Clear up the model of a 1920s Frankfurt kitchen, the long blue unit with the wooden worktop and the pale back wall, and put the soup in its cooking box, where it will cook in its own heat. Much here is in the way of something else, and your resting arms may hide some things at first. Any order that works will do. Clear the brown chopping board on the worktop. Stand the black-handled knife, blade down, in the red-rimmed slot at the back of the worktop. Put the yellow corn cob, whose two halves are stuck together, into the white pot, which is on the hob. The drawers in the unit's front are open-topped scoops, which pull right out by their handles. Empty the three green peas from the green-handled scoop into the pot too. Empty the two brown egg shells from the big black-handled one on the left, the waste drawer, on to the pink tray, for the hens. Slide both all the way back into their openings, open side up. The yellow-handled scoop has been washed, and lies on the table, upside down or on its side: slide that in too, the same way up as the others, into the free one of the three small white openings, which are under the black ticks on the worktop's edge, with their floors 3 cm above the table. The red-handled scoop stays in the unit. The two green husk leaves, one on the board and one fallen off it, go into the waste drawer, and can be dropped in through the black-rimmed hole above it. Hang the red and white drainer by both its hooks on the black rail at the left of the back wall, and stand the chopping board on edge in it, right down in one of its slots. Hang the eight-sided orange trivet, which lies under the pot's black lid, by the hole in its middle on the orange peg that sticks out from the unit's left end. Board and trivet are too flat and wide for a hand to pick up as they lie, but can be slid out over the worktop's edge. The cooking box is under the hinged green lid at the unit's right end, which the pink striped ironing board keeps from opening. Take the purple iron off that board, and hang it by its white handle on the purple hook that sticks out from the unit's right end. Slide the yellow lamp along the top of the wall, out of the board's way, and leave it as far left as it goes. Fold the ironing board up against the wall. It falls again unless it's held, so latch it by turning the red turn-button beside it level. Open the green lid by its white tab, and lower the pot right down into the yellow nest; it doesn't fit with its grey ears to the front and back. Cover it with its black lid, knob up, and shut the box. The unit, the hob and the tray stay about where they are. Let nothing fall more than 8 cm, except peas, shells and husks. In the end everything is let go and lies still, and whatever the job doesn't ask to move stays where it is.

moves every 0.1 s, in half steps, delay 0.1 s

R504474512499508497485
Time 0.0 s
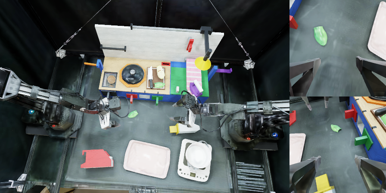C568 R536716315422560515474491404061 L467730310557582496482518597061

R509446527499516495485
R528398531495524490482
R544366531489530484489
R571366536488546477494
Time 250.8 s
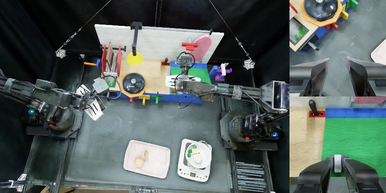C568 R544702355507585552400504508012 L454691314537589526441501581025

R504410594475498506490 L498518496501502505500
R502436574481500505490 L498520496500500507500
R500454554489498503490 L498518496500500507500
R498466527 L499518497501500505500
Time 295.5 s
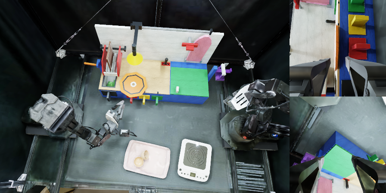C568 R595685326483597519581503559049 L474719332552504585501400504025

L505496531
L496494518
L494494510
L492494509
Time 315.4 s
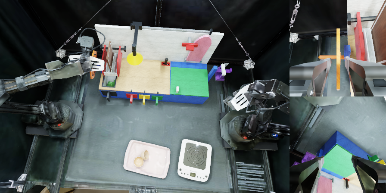C568 R595685326484596521580501560049 L437692368493577563401486507023

L497504498
L498504499
L499488486
L499474474
L507456453500502500506
L511446439499504497506
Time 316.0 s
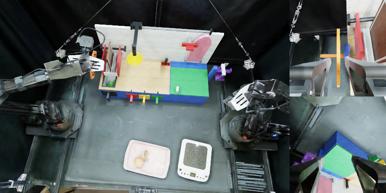C568 R595685326484596521580501560049 L437689365493577563401485507024

L523452416498502499521
L531462399497500501519
L535470397499502502513
L532474405
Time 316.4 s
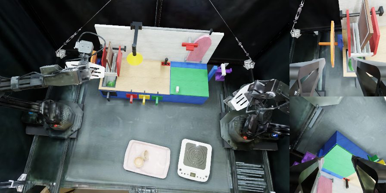C568 R595685326484596521580501560049 L442680351495577563401487508046

L521484431
L512490453
L505496477
L499502490
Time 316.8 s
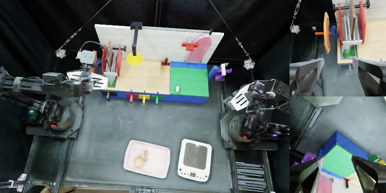C568 R595685326484596521580501560049 L446677339495577563401486509049

L499504495
L498504496
L498504496
L498504496
L498504496
L498504496
L498504496
L498504496
L498504496
L497504498
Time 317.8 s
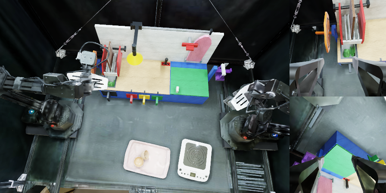C568 R595685326484596521580501560049 L446677339495577563401486509049

L498504499
hold
hold
hold
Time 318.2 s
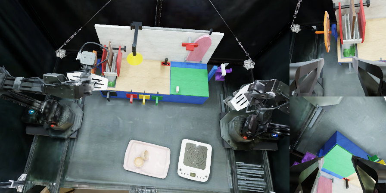C568 R595685326484596521580501560049 L446677338495577563401486509049

hold
hold
hold
hold
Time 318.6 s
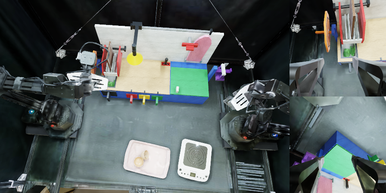C568 R595685326484596521580501560049 L446677338495577563401486509049

hold
hold
hold
hold
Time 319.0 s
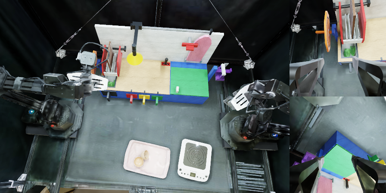C568 R595685326484596521580501560049 L446677338494577563401486509049

done
